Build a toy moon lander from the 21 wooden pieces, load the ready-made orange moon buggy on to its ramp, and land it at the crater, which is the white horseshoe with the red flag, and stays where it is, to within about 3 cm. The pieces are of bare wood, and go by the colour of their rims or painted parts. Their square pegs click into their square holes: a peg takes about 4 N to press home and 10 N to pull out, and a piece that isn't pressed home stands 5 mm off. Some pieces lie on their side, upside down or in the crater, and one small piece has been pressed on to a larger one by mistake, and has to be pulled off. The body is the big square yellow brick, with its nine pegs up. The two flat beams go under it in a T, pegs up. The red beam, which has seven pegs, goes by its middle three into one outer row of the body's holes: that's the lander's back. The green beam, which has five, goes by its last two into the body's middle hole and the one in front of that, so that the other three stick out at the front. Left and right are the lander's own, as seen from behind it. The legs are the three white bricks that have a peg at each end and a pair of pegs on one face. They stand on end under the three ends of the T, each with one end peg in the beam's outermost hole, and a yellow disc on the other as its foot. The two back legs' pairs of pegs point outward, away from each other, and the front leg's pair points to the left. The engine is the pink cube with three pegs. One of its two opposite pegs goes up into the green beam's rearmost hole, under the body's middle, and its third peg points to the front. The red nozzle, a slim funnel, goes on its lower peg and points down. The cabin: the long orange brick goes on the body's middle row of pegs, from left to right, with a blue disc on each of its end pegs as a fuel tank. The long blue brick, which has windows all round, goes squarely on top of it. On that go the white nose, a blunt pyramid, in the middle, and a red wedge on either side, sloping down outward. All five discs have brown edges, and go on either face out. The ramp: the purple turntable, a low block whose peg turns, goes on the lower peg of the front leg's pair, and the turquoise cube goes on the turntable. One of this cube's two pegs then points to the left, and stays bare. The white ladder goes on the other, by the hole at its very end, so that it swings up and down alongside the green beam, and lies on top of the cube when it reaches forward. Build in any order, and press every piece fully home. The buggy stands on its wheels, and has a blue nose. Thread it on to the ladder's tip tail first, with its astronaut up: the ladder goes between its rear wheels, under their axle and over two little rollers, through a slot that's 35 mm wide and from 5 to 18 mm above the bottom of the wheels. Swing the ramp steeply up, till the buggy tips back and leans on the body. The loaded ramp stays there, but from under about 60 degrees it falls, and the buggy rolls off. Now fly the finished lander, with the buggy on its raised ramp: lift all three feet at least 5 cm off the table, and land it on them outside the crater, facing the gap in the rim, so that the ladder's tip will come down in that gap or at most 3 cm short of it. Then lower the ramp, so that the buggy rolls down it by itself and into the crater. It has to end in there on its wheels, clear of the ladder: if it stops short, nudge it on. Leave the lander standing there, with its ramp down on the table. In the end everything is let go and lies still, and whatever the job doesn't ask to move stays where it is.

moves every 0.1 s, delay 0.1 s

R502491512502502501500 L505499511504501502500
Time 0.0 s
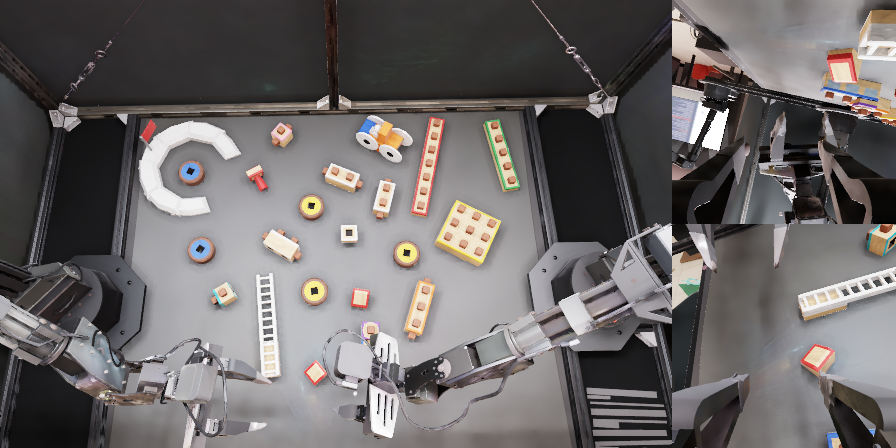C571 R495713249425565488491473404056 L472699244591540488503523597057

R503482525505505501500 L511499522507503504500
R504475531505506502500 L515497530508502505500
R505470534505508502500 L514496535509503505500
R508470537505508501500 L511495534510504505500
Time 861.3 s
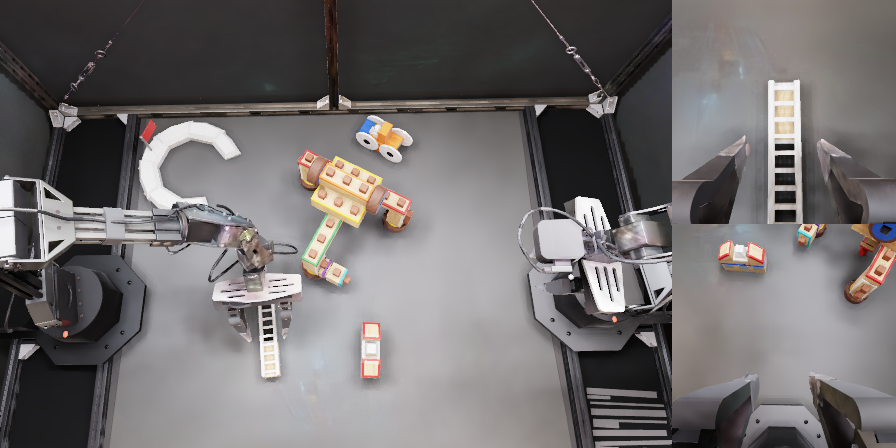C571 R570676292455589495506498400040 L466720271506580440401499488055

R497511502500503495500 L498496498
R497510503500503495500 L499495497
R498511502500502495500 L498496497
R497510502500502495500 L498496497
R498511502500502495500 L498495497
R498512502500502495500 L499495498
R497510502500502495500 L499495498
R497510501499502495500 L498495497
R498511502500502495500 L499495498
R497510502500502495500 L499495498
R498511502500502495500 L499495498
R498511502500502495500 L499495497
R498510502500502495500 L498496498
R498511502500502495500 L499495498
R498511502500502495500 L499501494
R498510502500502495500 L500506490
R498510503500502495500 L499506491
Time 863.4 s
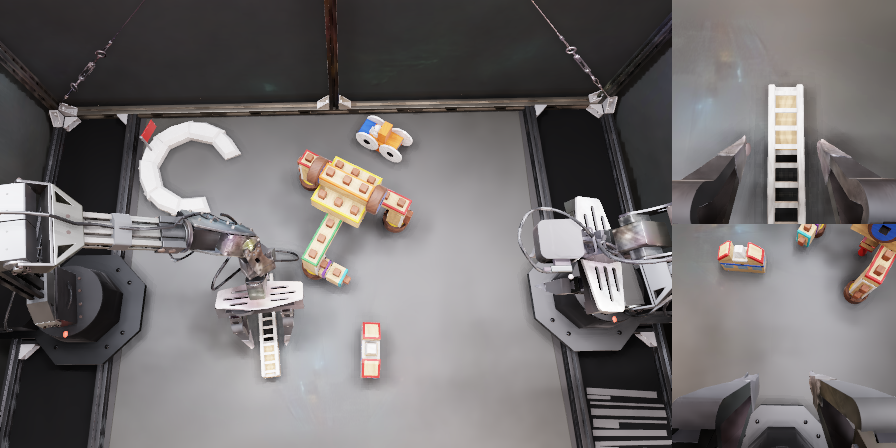C571 R570676292454589495506498400040 L467723268507580440401499488055

R497510502500502495500 L497503494
R498511502500503495500 L498504493
R498511502500503495500 L498505493499501500500
R497510502500502495500 L498504493
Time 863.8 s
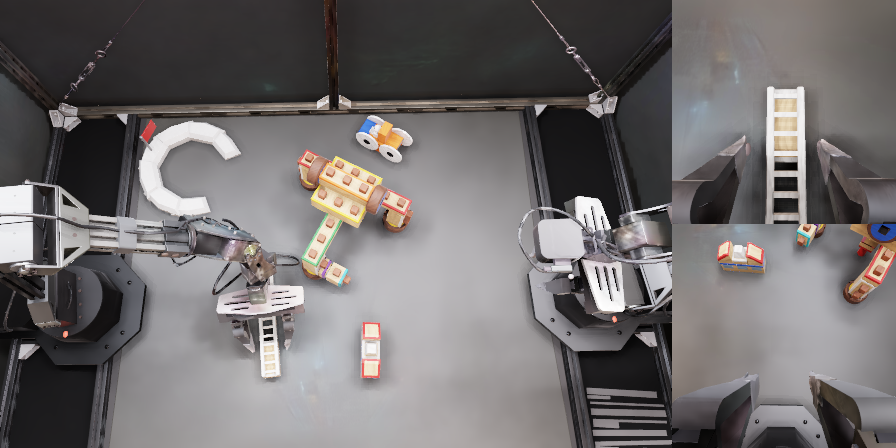C571 R570676292454589496506498400040 L467726267507580440401499488055

R498510501499502495500 L498503494
R498510501499502495500 L497501495
R498511502500502495500 L498499496
R498511502500502495500 L498497497
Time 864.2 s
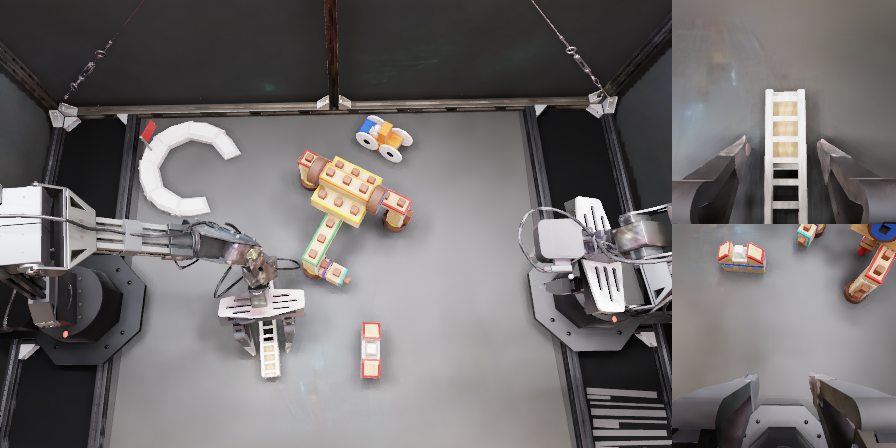C571 R570676292454589495506498400040 L467727266506580440401498488055

R497510502500502495500 L498497498
R498510502500502495500 L497498498
R498511502500502495500 L497498497
R497510503500502495500 L498498497
R497510502500502495500 L497498497
R498511502500502495500 L498497498
R498511502500502495500 L498497498
R498511503500502495500 L497498498
R498511502500502495500 L499497498
R498511503500502495500 L497498498
R497510502500503495500 L498498498
R497511502500503495500 L498498498500501500460
R498510502500502495500 L498497498500501500460
R497510502500502495500 L498497498500501500460
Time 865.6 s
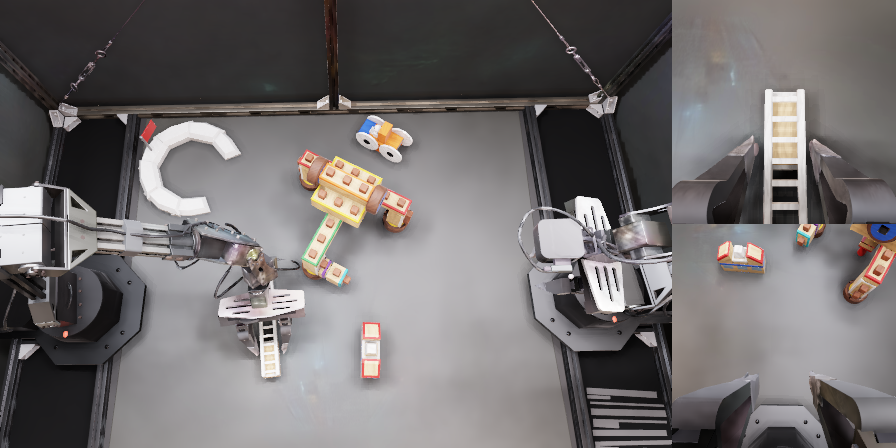C571 R570676292454589496506498400040 L467727266506580440401498488036

R497510502500502495500 L498497497500500499470
R497510502500502495500 L498497497500500499470
R497511502500502495500 L499497498500500499470
R497510502500502495500 L499496497
R498511501499502495500 L499496497
R498511501499502495500 L498497498
R498511502500502495500 L498497497
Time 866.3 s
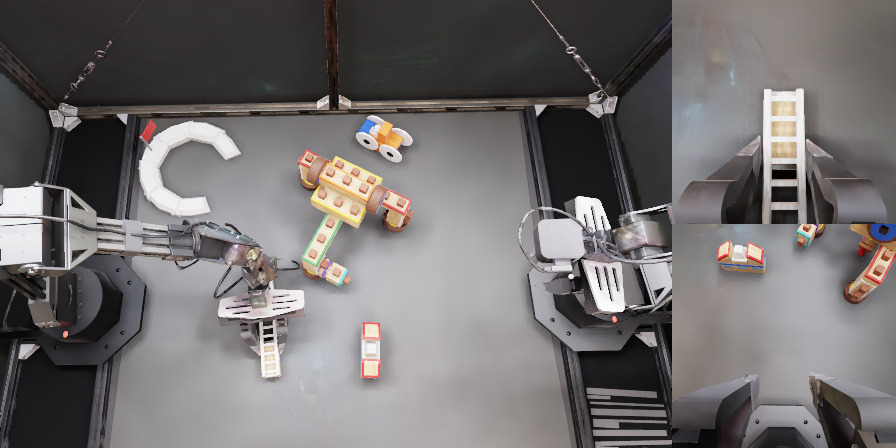C571 R570676292454589495506498400040 L467728266506580440401498488031

R498511502500502495500 L498496497
R497510503500502495500 L498497498
R497510503500502495500 L498496497
R498510502500502495500 L498497498
R497511502500503495500 L498497498
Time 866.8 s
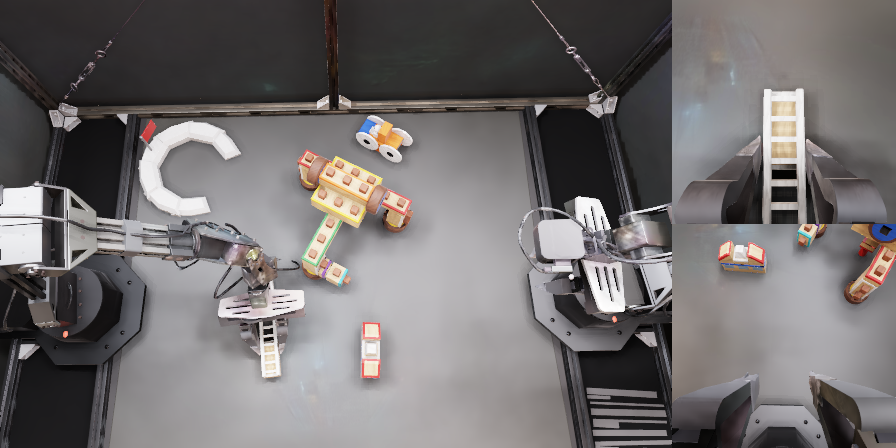C571 R570676292454589495506498400040 L467728266506580440401498488031

R498511503500503495500 L499496498
R497511502500502495500 L499496498
R498511502500502495500 L498496498
R498511502500502495500 L498497498
R498511502500502495500 L502486501500501498490
R498511502500503495500 L505474504501502496490
R498511502500502495500 L504473510504506492490
R498511502500502495500 L505476515505510489490
R498510502500502495500 L503480520507513488490
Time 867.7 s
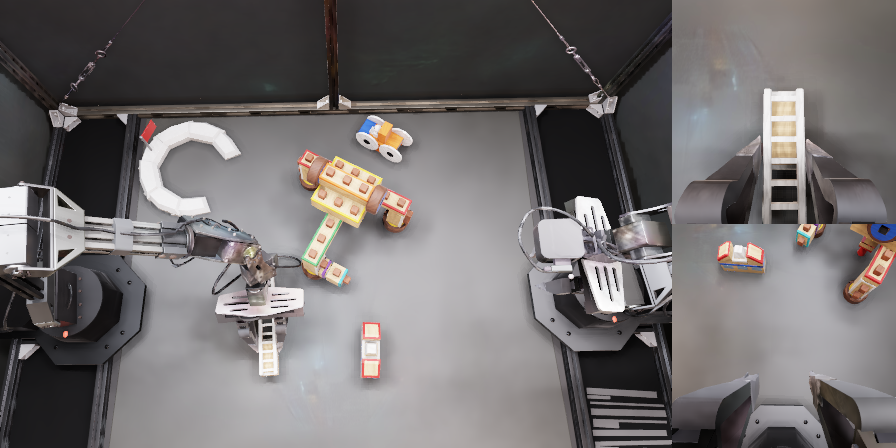C571 R570676292454589495506498400040 L467723267506581441400502493031

R497510502500502495500 L503482522507514487490
R498511502500502495500 L503482524508515487490
R497510501500502495500 L502481525509515487490
R498511501500502495500 L502481527510515487490
